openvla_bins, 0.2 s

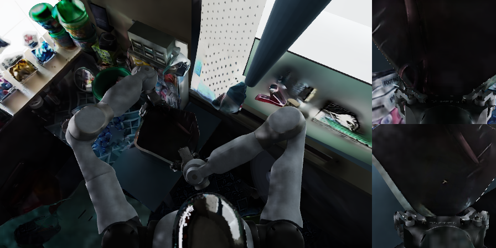R -16 167 1202, -17 -4 98, 90 -40 14, 95. L -161 -45 1296, 4 48 88, -81 53 -25, 101. Camera 1269, -1 -42 -91

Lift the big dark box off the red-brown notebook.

135 123 128 126 120 112 232 121 132 124 128 121 113 226
